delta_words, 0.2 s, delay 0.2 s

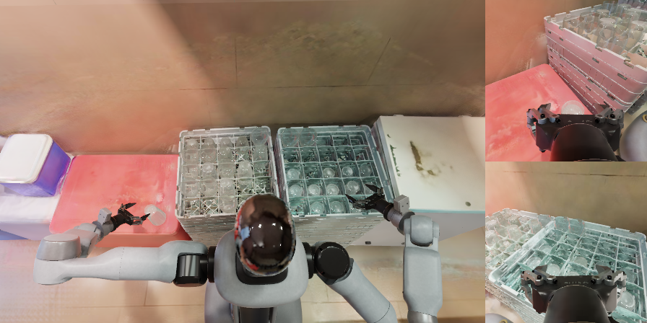R 465 1057 431, -37 58 72, 89 1 45, 101. L -487 1256 415, 43 68 59, 82 -2 -57, 93. Camera 1942, 0 88 47, 100 1 0

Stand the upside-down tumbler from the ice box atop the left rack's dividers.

L left 13 down 33 near 44 tipaway 1 ccw 5 close 3
